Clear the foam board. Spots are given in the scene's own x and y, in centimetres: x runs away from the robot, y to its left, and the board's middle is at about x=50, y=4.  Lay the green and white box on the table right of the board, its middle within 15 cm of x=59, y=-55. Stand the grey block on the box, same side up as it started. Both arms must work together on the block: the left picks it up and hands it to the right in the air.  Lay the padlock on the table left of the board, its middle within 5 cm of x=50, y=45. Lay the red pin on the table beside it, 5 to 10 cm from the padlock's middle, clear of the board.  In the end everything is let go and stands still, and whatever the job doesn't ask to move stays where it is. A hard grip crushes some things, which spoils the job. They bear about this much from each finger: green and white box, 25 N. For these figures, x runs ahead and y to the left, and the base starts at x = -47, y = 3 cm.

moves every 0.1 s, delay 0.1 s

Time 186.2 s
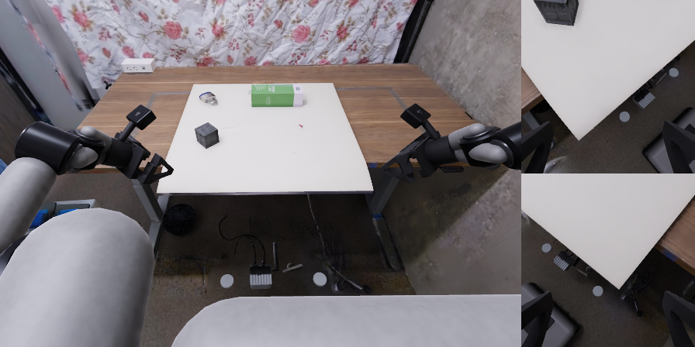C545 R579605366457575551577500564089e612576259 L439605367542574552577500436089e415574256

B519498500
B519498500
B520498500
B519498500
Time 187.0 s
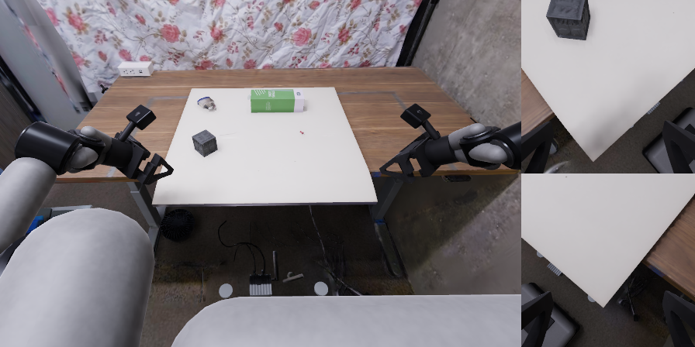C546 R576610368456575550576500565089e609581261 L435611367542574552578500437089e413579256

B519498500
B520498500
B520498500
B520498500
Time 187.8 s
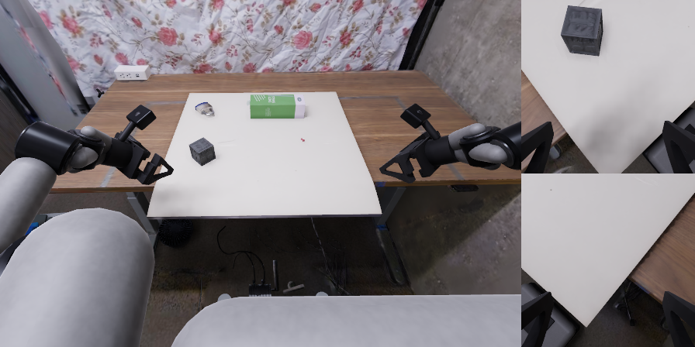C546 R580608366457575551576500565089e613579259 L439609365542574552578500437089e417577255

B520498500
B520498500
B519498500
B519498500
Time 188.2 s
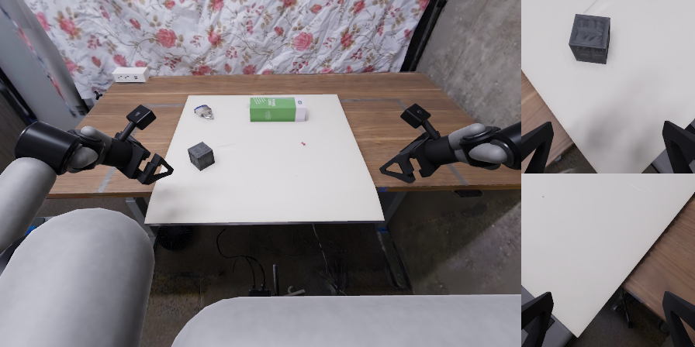C546 R584611365456575550575500566089e618582258 L443612362541574553578500438089e421580251

B519498500
B519498500
B519498500
B519498500
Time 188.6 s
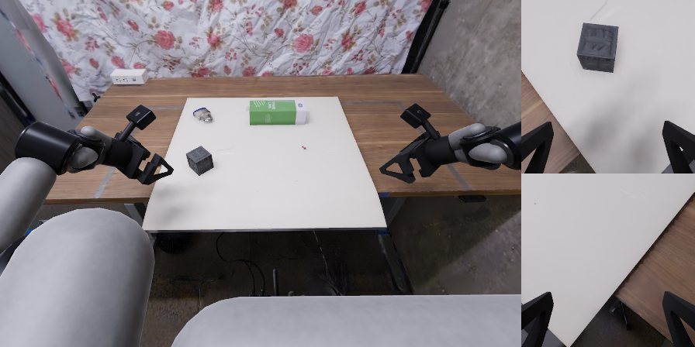C546 R580610364457575551577500564089e612581256 L439611364542574552577500436089e415579254

B519498500
B519498500
B520498500
B520498500
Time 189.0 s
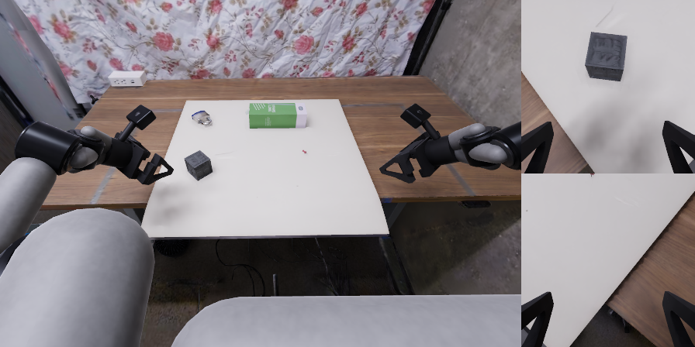C544 R580607369457575551576500564089e612578261 L439607369542574552577500437089e416576258

B520498500
B520498500
B519498500
B519498500
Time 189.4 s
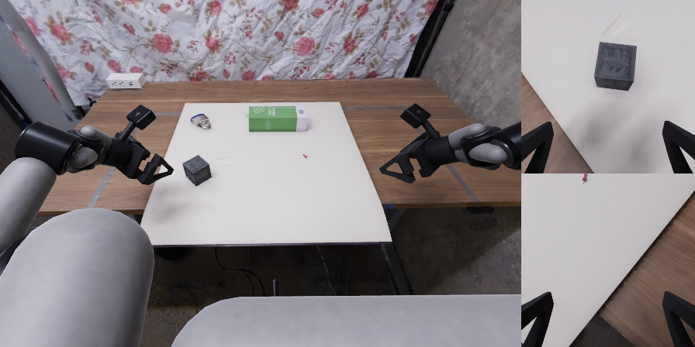C546 R580608365457575551577500564089e612579258 L439608365542574552577500437089e416577255

B519498500
B519498500
B519499500
B519499500
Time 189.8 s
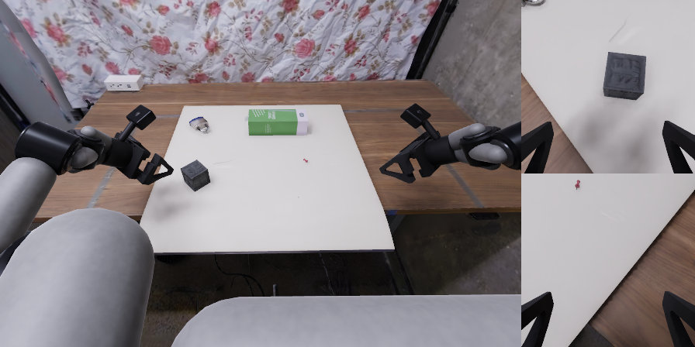C546 R578609362457575551577500564089e610580254 L438609363543574552577500436089e414578252

B519498500
B519498500
B520498500
B520498500
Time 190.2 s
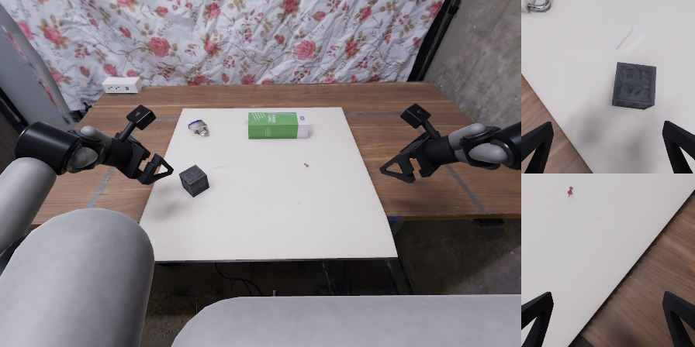C545 R582605370457575551576500564089e614576263 L441605370542574552577500437089e418574260

B520498500
B519498500
B519498500
B519498500
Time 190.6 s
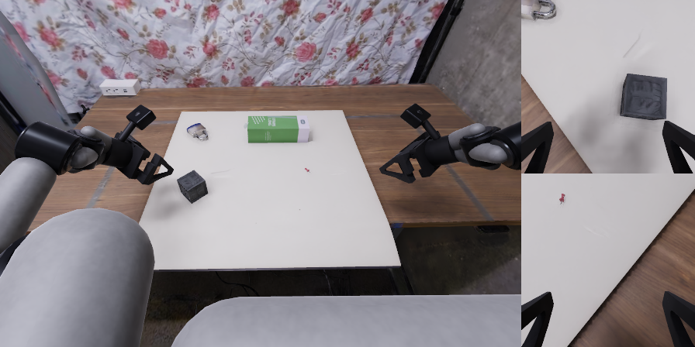C546 R580612367457575551576500565089e613582260 L439612367542574552577500437089e416581256

B519498500
B519498500
B519498500
B519498500
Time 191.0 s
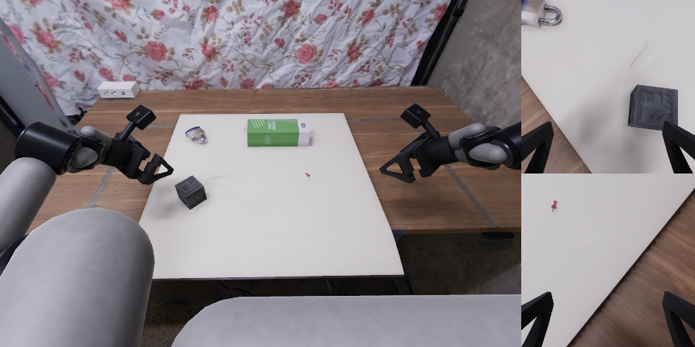C546 R578608369457575551576500564089e610578261 L437608368542574552577500437089e414577258

B520498500
B520498500
B520498500
B519498500
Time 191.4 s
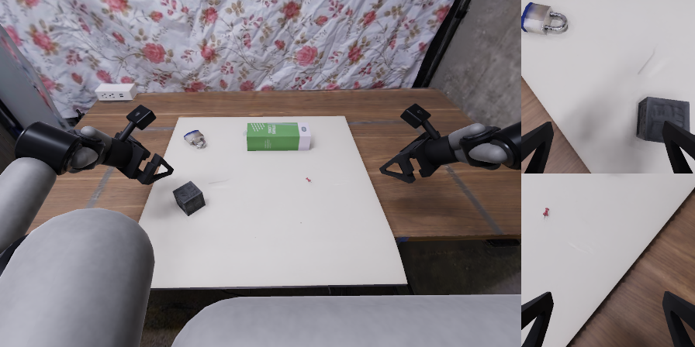C546 R581610365456575550576500565089e615581257 L441610363542574552578500437089e418579253

B519499500
B519499500
B519498500
B519498500
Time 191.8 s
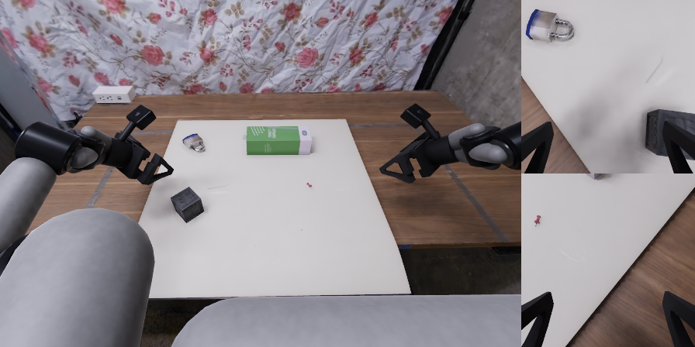C546 R580608365457575551576500565089e613579258 L439609365542574552577500437089e416577254

B519498500
B519498500
B520498500
B520498500
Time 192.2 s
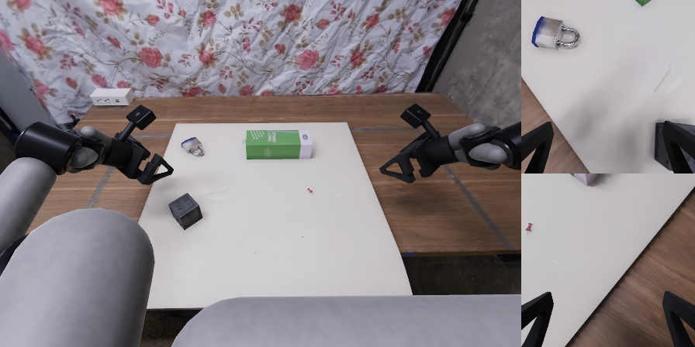C545 R579607366457575551576500564089e611578259 L438607366542574552577500437089e415576256

B520498500
B519498500
B519498500
B519498500
